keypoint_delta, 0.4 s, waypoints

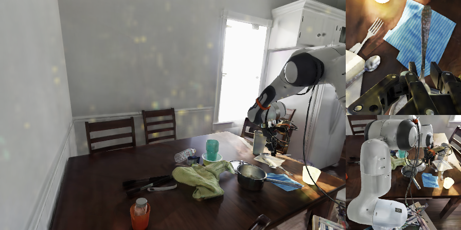R 607 435 920, 29 95 -12, -63 10 -77, 27. Camera 592, 1 23 97, 100 -2 0

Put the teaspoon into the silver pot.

R357501412520486505575478537
